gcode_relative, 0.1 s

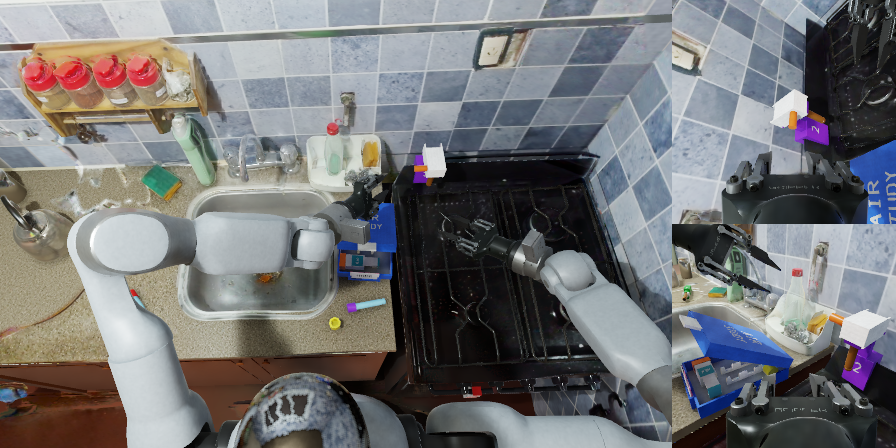R 485 -309 145, 61 68 -41, 76 -65 3, 41. L 566 -157 222, 68 -59 -44, -58 -7 -81, 42. Camera 21 -42 1143, 43 1 -90, -3 -100 -2

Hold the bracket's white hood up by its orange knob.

T1 G91 G1 X12.0 Y-2.2 Z0.5 A1.5 B-1.2 C-1.3 S41.8
T2 G91 G1 X5.2 Y-8.6 Z-0.7 A1.0 B-1.2 C-0.5 S41.8
